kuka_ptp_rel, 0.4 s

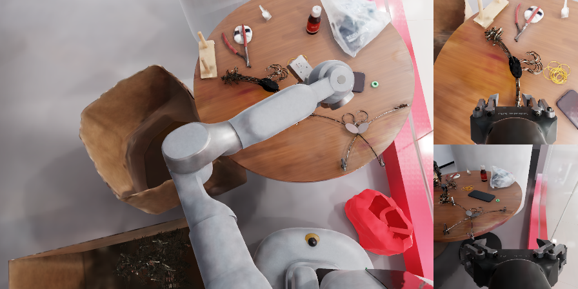R joints -122 72 72 135 20 -32 -39, 295 -341 186, 77 23 -60, 29 -96 1, 102. L joints -2 -61 55 -84 -139 -12 -87, 578 147 122, 32 28 -91, 67 -74 1, 50. Camera 161 202 1040, 26 17 -95, 4 -99 -16

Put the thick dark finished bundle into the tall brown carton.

L: PTP_REL {A1 -0.84, A2 -4.21, A3 5.10, A4 6.95, A5 -3.18, A6 -1.99, A7 4.57}
L: GRIP(50.2)
